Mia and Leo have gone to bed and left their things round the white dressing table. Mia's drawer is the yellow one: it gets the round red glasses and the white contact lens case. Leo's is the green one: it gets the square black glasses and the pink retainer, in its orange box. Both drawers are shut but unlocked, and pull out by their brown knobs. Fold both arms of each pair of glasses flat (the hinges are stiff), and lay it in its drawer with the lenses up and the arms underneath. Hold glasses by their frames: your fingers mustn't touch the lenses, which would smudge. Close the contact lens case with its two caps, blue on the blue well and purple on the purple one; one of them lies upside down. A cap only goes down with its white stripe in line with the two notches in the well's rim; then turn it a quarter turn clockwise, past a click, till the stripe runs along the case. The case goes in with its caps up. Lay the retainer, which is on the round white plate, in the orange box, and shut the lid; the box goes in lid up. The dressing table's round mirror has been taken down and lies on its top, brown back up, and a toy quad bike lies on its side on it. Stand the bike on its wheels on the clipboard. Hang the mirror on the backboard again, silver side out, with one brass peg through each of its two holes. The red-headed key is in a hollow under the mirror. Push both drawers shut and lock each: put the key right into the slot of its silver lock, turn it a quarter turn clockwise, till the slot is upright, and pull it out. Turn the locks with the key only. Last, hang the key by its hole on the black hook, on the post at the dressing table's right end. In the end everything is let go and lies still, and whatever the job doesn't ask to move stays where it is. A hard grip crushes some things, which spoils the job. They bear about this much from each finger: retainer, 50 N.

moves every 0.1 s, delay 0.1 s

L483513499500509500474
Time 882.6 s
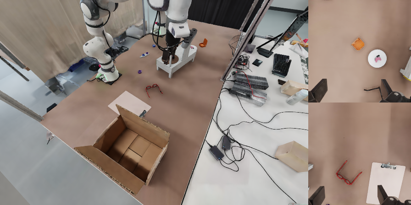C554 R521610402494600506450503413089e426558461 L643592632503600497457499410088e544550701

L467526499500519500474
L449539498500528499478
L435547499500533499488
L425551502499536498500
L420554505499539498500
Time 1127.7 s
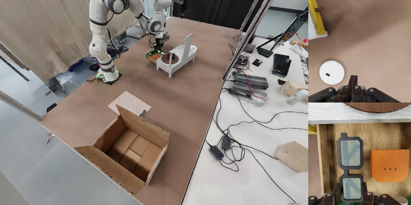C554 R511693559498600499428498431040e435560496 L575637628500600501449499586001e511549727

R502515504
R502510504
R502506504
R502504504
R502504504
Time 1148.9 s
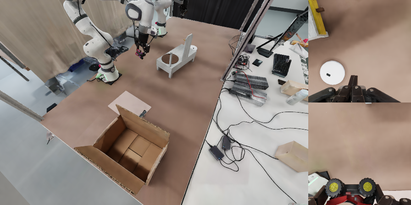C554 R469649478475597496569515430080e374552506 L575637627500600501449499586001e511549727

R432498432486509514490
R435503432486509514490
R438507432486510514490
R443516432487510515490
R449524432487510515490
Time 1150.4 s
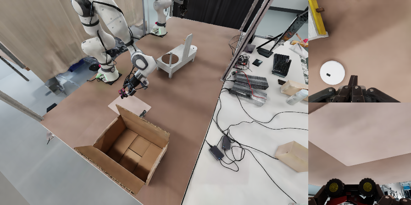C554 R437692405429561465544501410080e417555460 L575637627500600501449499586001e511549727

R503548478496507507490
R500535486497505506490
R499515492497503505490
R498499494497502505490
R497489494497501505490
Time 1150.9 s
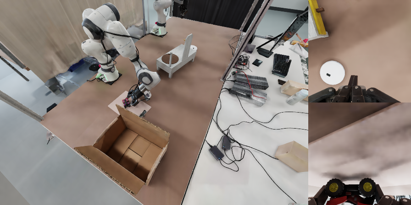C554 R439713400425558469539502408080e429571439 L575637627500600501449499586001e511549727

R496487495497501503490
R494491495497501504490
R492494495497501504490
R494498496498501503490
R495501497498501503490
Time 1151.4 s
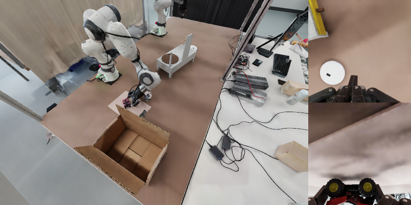C554 R440713399424557468539501408080e430572439 L575637627500600501449499586001e511549727

R495500497498501503490
R496499497
R496499497e505500504
R496499497
R496499498
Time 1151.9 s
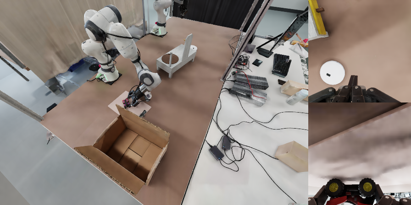C554 R439713399423555468539500408080e431573439 L575637627500600501449499586001e511549727

R496499498
R497499499
R498499500
R499499501
R500499502
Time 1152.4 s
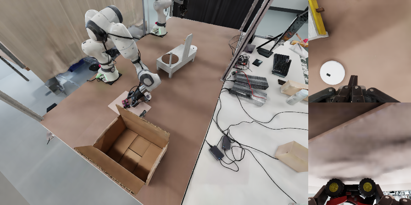C554 R438713398422554467539500408080e432574439 L575637627500600501449499586001e511549727

R500499503
R500499503
R500499502
R500499502
R500499502
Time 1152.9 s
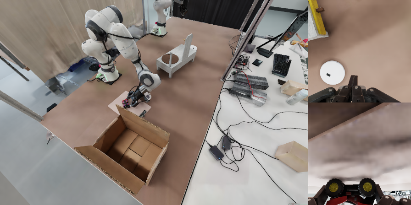C554 R438713398422554468538500407080e432574440 L575637627500600501449499586001e511549727

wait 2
R500499500
R500499499
R500499499500500500514
R499499499500500500508
R500499498500500500508
R500499498
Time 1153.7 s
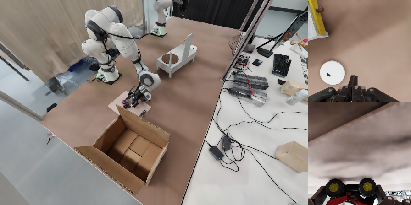C554 R438713399422554468537500407087e432574440 L575637627500600501449499586001e511549727

R500499497
R500499497
R500499497
R500499498
R499499498
R499499498
hold
R504496500
R509493502
R514490505
R517487508
R520481512
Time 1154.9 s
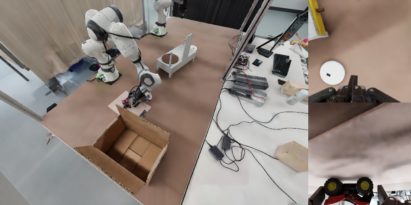C554 R440712398422555468538499407089e432573440 L575637627500600501449499586001e511549727

R521476514
R518468513
R513461510
R508449510501499502500
R504439511
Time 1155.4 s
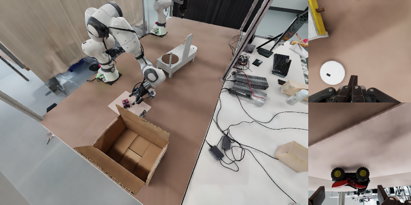C554 R448704401423555468538499408089e432570445 L575637627500600501449499586001e511549727

R498431523505493501460
R492427536508487500460
R483426552512480499460
R476425562514475498460
R479431569516471497460
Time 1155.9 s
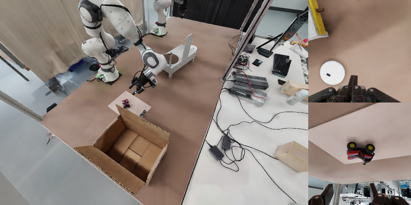C554 R452681411427559465549509413061e421557462 L575637627500600501449499586001e511549727

R484436571517468496465
R498446573517467495474
R511456574517466494485
R524469573517467494494
R534480572517468495500
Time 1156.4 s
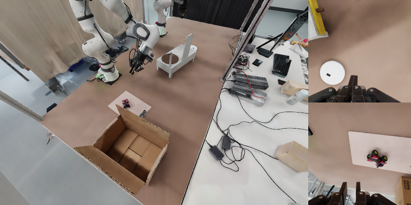C554 R455660439447573457579524443020e394548496 L575637627500600501449499586001e511549727

R542490569517470496500
R548496568517471497500
R555499567517473498500
R560501568518474499500
R565503568518474500500
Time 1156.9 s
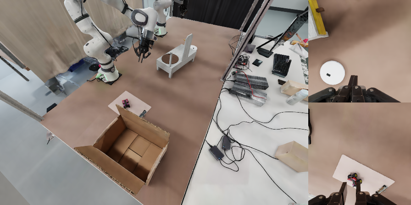C554 R473655466471586457596524484020e383549502 L575637627500600501449499586001e511549727

R568506568519474500500
R572508567519474501500
R574508565520474501500
R579509561520474501500
R582509558520474501500
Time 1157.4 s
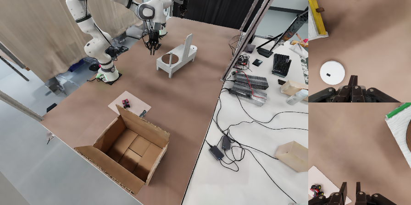C554 R498654489489594469595519524020e394548495 L575637627500600501449499586001e511549727

R587509549520474501500
R591510541520474501500
R591510531519476502500
R589510523517477502500
R576510515514482501500
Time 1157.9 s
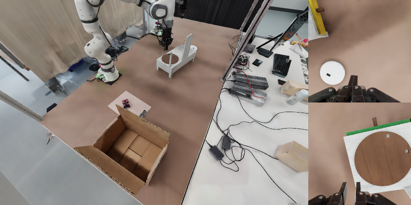C554 R528654504499599488582507557020e415551486 L575637627500600501449499586001e511549727

R564510510511485501500
R542509506507491501500
R524507504504495502500
R511505503502497502500
R504504502
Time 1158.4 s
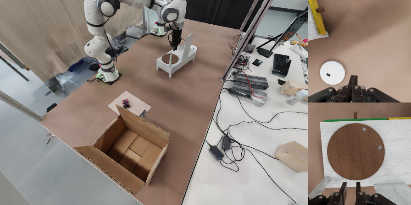C554 R546656506501600500573499569020e431558479 L575637627500600501449499586001e511549727

R501503502
R500504502
R500504501
R501504499
R501502498
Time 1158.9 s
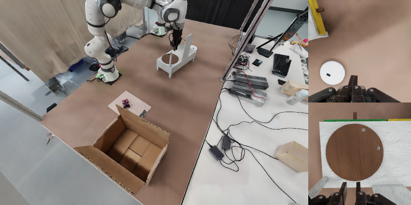C554 R546656507500600500571500570020e433558479 L575637627500600501449499586001e511549727

R501501498
hold
hold
R498499501
hold
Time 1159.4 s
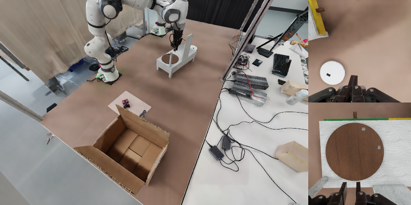C554 R547657506499600501571500570020e434559478 L575637627500600501449499586001e511549727

hold
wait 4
R503510495493501493500
R508520490486501486500
R511530489481501480500
R510535490479500478500
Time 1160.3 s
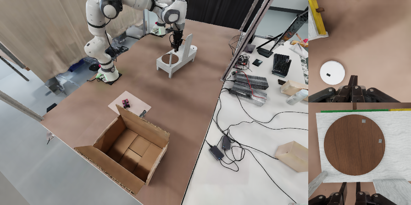C554 R549659504506599492572501569020e434559478 L575637627500600501449499586001e511549727

R509536489479499477500
R509535488480499478500
R507531489486499483500
R507529492492499488500
R508527495497499493500
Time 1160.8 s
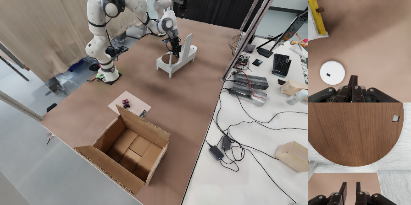C554 R554672499529589465572503569020e435560482 L575637627500600501449499586001e511549727

R509527496500499496500
R507521500501499497500
R505515503
R504512506
R503512507
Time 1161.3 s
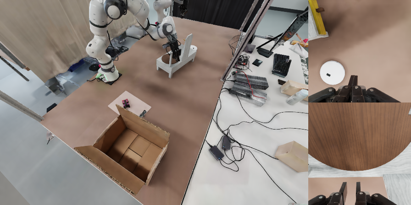C554 R555679496533586462573503568020e438562482 L575637627500600501449499586001e511549727

R503514507
R503516506
R503516506
R503515506
R503513506
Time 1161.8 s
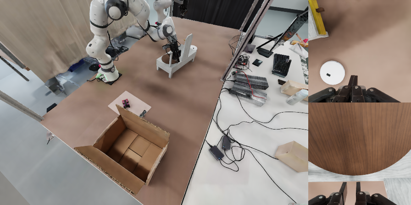C554 R555681496533586462573502568020e440563482 L575637627500600501449499586001e511549727

R503512507
R503510507
R503509507
R503507506
R503507506
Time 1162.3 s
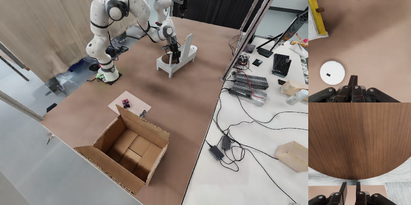C554 R555683496533586462573502568020e441564481 L575637627500600501449499586001e511549727

R503506506
R503506506
R502506505
R501505504
R500505503
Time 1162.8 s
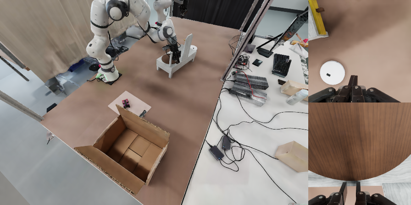C554 R556684497535586463572501569020e441564482 L575637627500600501449499586001e511549727

R500505502
R499505502
R499505502
R499505502
R499505502
R499505502
R499505502
R499505502
R499505501
R499502500
R500499499
R498499501
R496499502
R496499502
R496499502
R496499502
R496499502
R496499502
R496499502
R496499502
R496499502
R496499502
R496499501
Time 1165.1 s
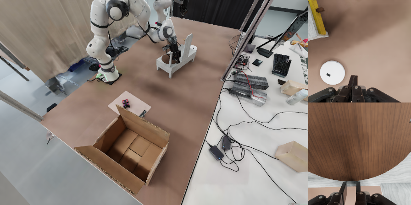C554 R556684497535586464572500569020e441564482 L575637627500600501449499586001e511549727

R496499500
R497499499
R498499498
R498499498
R499499497
